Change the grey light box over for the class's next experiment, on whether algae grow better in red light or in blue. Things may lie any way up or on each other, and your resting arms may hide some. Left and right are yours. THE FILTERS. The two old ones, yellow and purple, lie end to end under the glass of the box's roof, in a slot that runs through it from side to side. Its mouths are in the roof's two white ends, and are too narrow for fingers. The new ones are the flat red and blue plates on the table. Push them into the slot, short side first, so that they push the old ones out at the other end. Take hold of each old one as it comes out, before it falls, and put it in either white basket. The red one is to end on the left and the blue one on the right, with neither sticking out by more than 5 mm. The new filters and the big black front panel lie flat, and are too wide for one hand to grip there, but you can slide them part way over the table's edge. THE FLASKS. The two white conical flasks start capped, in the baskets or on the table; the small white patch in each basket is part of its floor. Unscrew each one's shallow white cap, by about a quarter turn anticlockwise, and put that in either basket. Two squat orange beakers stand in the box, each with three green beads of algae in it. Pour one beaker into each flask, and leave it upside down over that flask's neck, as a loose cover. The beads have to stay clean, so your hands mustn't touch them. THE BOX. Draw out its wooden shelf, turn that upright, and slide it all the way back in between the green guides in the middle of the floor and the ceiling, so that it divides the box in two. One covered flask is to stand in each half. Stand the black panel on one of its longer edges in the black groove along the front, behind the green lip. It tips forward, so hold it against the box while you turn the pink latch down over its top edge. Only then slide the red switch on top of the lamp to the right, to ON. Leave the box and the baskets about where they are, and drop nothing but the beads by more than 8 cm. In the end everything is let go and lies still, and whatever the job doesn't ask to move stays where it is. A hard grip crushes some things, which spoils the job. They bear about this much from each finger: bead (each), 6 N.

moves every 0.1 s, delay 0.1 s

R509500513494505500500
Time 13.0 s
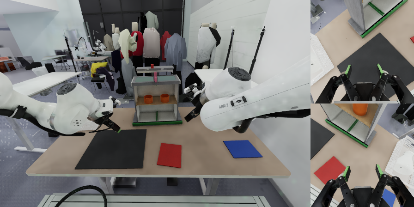C528 R544598397479580556580481557081e592502267 L437614398521587545580511441082e385502280

R517499525488510499500
R529497543482515498500
R534498548479519498500
R541501548478520499500
R542501546480520500500
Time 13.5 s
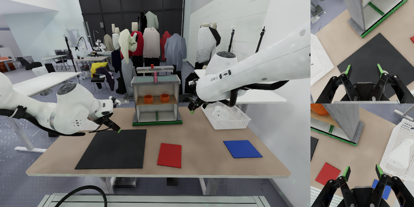C528 R560599416493595532594495535081e589503285 L437614398521587545580511441082e385502280

R543503542482519500500
R543504539483518500500
R544507538484517500500
R544508537485517500500
R545511534488518500500
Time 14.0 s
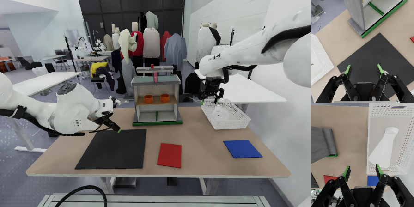C528 R585603436499600503600501500081e589514315 L437614398521587545580511441082e385502280

R545512533489518500500
R545514529491517501500
R543514527492516502500
R530510519495512501500
R518504512497507501500
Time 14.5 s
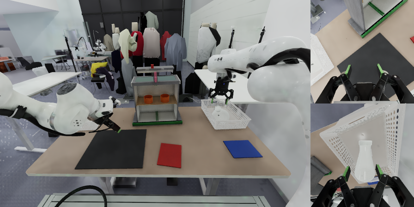C528 R608612449496599488595500470081e594532337 L437614398521587545580511441082e385502280

R504499505499503500500
R500498501
hold
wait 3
R499506498
R497514496
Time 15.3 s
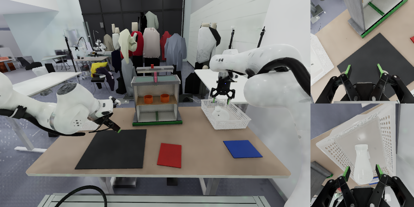C528 R608612450496599487595500468081e596538341 L437614398521587545580511441082e385502280

R496525495
R496530495501501500500
R498527496
R499522497
R499512499
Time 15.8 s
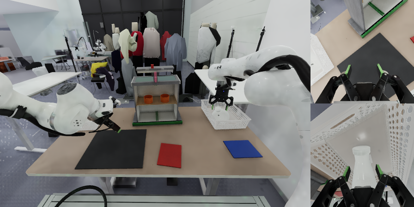C528 R607626447496599487594500467081e595536340 L437614398521587545580511441082e385502280

R499507500
R500502501
hold
hold
hold
R500501501500500500460 L500500500500500500491
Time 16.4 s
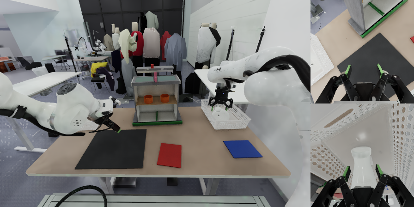C528 R607627447496599488594500467080e595536340 L437614398521587545580511441080e385502280

R500501500500500500460 L500500500500500500491
R500490500500500500460 L500500500500500500493
R500479500500500500460
R499465499499500500460
R500460499499500500460
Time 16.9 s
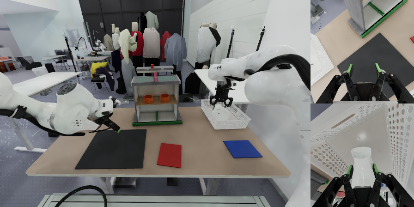C528 R607620448495599488594500467064e595535339 L437614398521587545580511441072e385502280

R500459499500500500460
R500459498
R490460493500500497490
R481462489501500494490
R464474480504499490490
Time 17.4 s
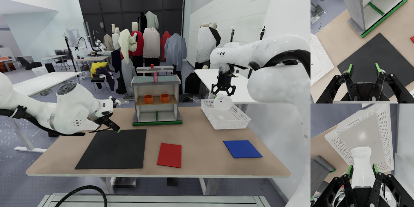C528 R601597445501599490594496468064e591527331 L437614398521587545580511441072e385502280

R456484473506498488490
R452493469509498487490
R454494470511498487490
R456495470515497487490
R456497469518496487490
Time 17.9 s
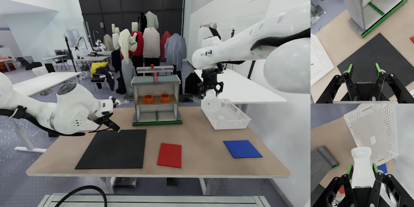C528 R578592433521597507594482470064e584512311 L437614398521587545580511441072e385502280

R455499467521495487490
R456501467522495488490
R456501468524494488490
R457501468525494487490
R457501468527494487490 L512490498496501500500
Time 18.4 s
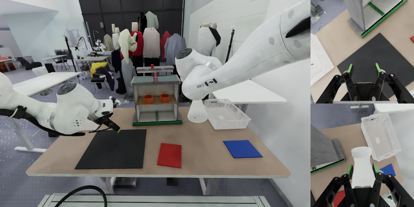C528 R550592414540576551591472470064e583503288 L438614398521587544580511441072e385502279

R456500469527493488490 L524480496493501500500
R455499470527492489490 L541465493489502500500
R455497470527492489490 L546461491487502501500
R453496471528492491490 L549459490487503500500
R452497473529492492490 L548460492488503500500
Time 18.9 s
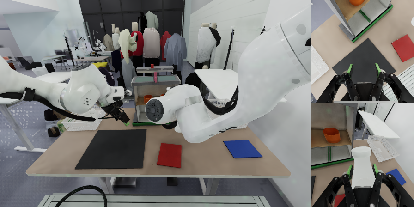C528 R528591399541539583590469470064e578503283 L457598393522594528578501437072e386502280

R451498475529493493490 L547462492488503500500
R451498476529494494490 L549460493487503501500
R463498483521495496490 L550458494487503500500
R476498491514497498490 L549460495486503500500
R492495499506499500490 L549463495487503499500
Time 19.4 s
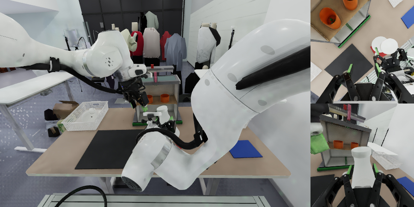C528 R507592388533498594591473467064e564508291 L482577389523597505574486434072e394503291

R496496499 L550465496488504499500
R499498500 L537475497492503499500
R499498500 L523484498495502500500
R499498500 L508493499
L503496499
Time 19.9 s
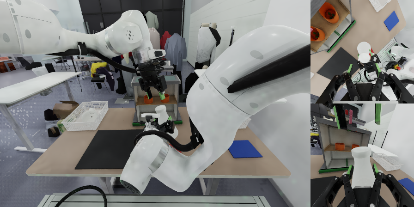C528 R507591388533496594591474467064e563509292 L499566387524597491571476433072e404507303

hold
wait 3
L503510500
L507520501
L510530500
L510532499500500500500
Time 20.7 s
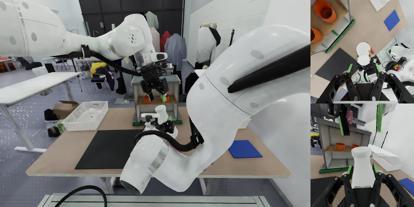C528 R506591388533496594591474467064e563509292 L501573388524597491571476434072e405508305

L506521498
L504511499
L501502500
hold
hold
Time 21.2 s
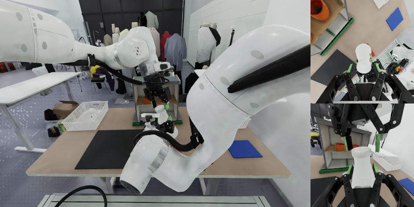C528 R506591388533496594591474467064e563509292 L503579387524597490571476434072e406508306

hold
L500500500500500500460
L500500499500500500460
L500500499500500500460
L500500499500500500460
L500500500500500500460
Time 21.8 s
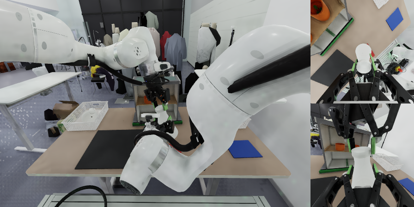C528 R506591388533496594591474467064e563509292 L503579387524597491571476434052e406508305

L500500500500500500460
L500500500500500500460
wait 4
L500500500498490501490
L500500500495481502490
L500500500493472503490
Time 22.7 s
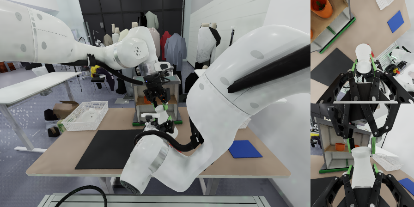C528 R507591388533496594591474467064e563509292 L503579387524597491580475445052e406508305

L500500499491465503490
L500500499491463503490
L500500499491464503490
L501500499491464504490
L501500499491464504490
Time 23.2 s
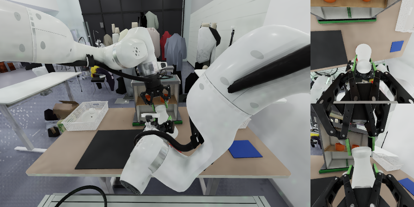C528 R507591388533496594591474467064e563509292 L502580387524597491597478513052e406508305

L502499499491464503490
L502499499491464503490
L501497499492470502490
L501495499494475502490
L499485500497486501490
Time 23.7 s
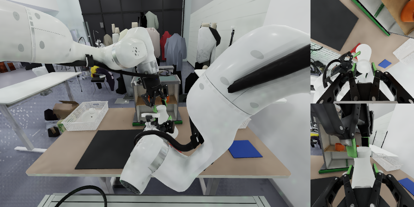C528 R507591388533496594591474467064e563509292 L502579387524597490571489569052e406508304

L497477501499496500490
L498478501
L498487501
R502500501 L499496501
hold
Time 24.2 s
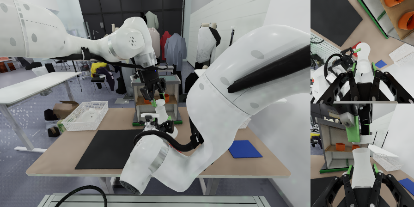C528 R506591388533496594591474467064e563509292 L501571388524597491569490572052e405507304

hold
hold
hold
R513502504501503502490 L485501506501499501490
R525505508501506503490 L470503511501497501490
R538508513502508504490 L449505517502494501490
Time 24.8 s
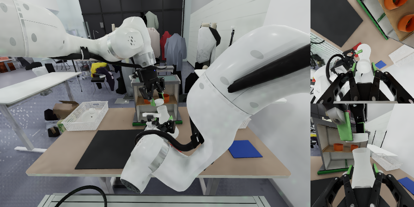C528 R514592390539496592589477461064e563509293 L492572391523597492566490574052e402506302

R544509514503510506490 L442506518503493501490
R548509515503511506490 L439510520503492502490
R546510515502510506490 L441512520502491502490
R545510515503510506490 L443515521502490502490
R546510515503511506490 L442515521502489502490
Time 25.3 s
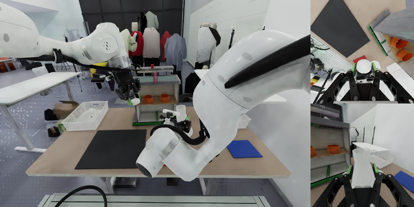C528 R536596397555496583582489445064e565509297 L463577402521598498554490583052e394504297

R546510515502511506490 L443515520501489502490
R545509515502510506490 L442515521501490502490
R535516512502508505490 L442515521500490503490
R527523509502506504490 L442514520500490503490
R511524504501503502490 L443511520499491503490
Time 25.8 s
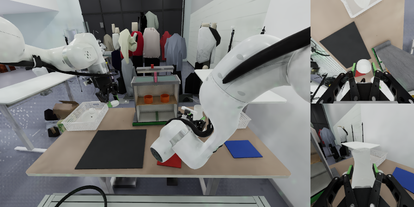C528 R558604404569499572572499431064e567510302 L432584413516599502536492593052e389503297

R503516502 L442511521499493502490
R498506500 L441510521498494502490
R499506500 L441508520497493503490
R500505500 L442508520497494504490
R500505500 L443510521498495504490
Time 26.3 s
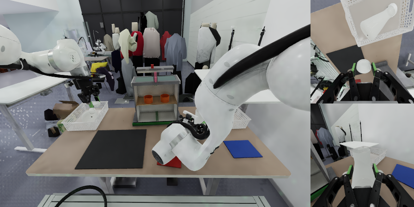C528 R558607404570498571571500430064e565513306 L400589424511599500523497597052e387506305

R500505500 L442514521498494503490
R500505500 L442516521498493504490
R500505500 L446521523499492504490
R500505500 L449525524500492504490
R500505500 L454533524500492504490
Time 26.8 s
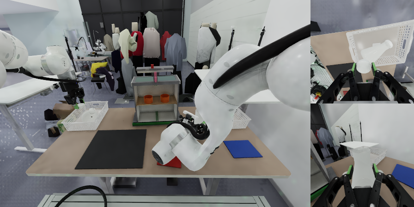C528 R558607404570498571571499430064e565513306 L370600435504600499509501600052e386511319

R500505501 L458537523500491504490
R500505501 L475543516501494502490
R500505501 L489546508
R500505500 L499545502
R500505500 L500543501
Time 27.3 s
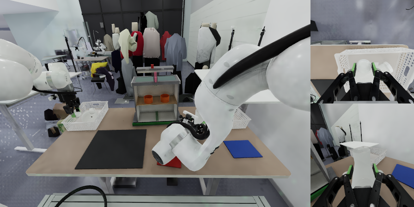C528 R558607404570498571571499430064e565513306 L358623442501600499501501600052e386519331

R500505500 L500531501
R500505500 L500519501
R500505500 L500505501
R500505501
R500505501
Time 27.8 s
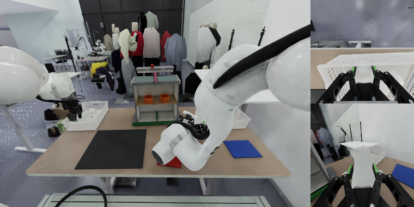C528 R558607404570498571571500430064e565513306 L358632442501600500501500600052e386522334

R500505501
R500505500
R500505500
R500505500
R500505500
R500505500499500500517 L500500499500499501529
R500505500499500500517 L500500499500499501529
R500505500499500500517 L500500499500500501529
R500502501500500500512 L500500500500500500522
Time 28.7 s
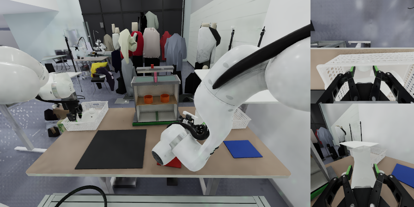C528 R558609404570499571571499430079e564513306 L358632442500600500500500600072e386522334

R500497501 L499500500500500500513
R500498500 L500500500500500500505
hold
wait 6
R492498492 L500489500
R484497483 L500477500
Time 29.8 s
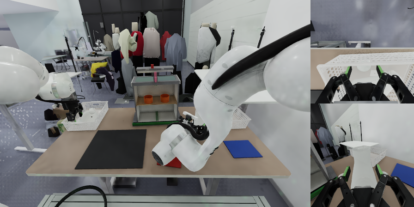C528 R558608404570498572572499430081e563513306 L358631442500600500500500600082e386521333

R474495472 L500461499
R471495468 L499455499
R478497476 L505462505498511500500
R487498485 L510471510498522499500
R497500496 L514488516497527497500
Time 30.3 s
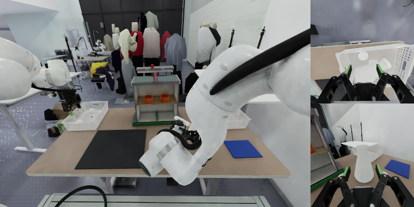C528 R546606391569498572572499430081e561513302 L361612444501600499517501599082e385519331

L513499517497529497500
L514503518497530497500
L515501518498530497500
L513498516498530497500
L512500516498530497500
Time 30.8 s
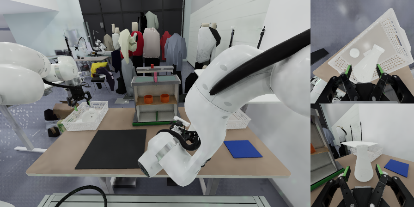C528 R545606391570498572572499430081e560513302 L369612452504600494568502573082e385528340

L513501516497529497500
L513500516497529498500
L508499512498521498500
L505499508499512499500
L500499503499506499500
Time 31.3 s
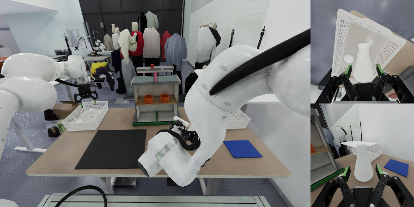C528 R545606391570498571571499430081e560513302 L375612458505599488593500537082e384538348

L499499501
hold
hold
hold
hold
L499508500
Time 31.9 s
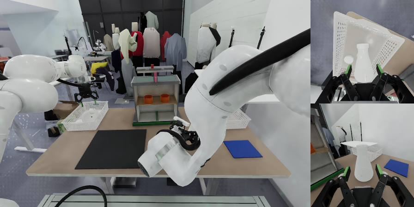C528 R545606391570498571571499430081e560513302 L375612459505599487593500536082e384539349

L500516499
L500528498
L500532497
L501528497
L501522497
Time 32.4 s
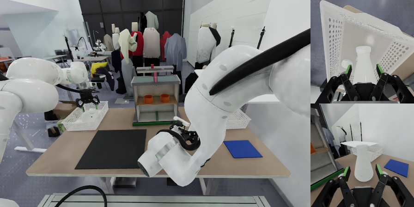C528 R545606391570498571571499430081e560513302 L375625457505599487593500536082e384539349

L501512498
L500508499
L501502500
hold
hold
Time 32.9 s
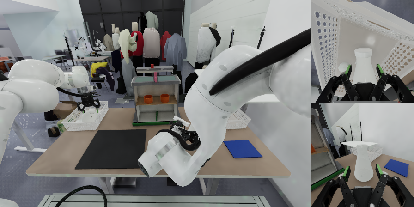C528 R545606391570498571571499430081e560513302 L375629457505599487593500536082e384539349

hold
hold
hold
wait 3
R500500500500500500491 L500500500501500501460
R500500500500500500491 L500500500501500500460
